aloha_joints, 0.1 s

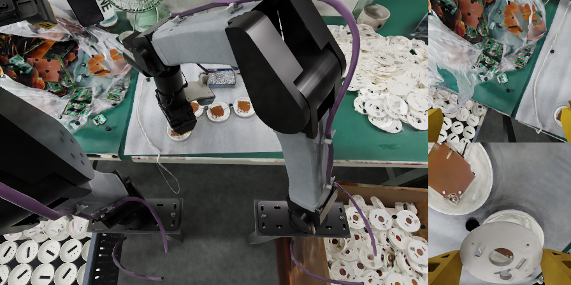R joints 52 117 86 -59 1 111, 240 109 259, 2 0 -100, -86 -51 -1, 58. L joints 37 77 97 -82 7 11, 237 343 523, 44 18 -88, 40 -92 1, 93. Camera -85 9 768, 45 1 -89, 2 -100 0
[0.639, 1.346, 1.695, -1.436, 0.120, 0.197, 1.00, 0.899, 2.039, 1.507, -1.028, 0.010, 1.933, 0.63]

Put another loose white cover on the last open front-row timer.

[0.639, 1.346, 1.695, -1.436, 0.120, 0.197, 1.00, 0.910, 2.044, 1.499, -1.038, -0.004, 1.953, 0.49]
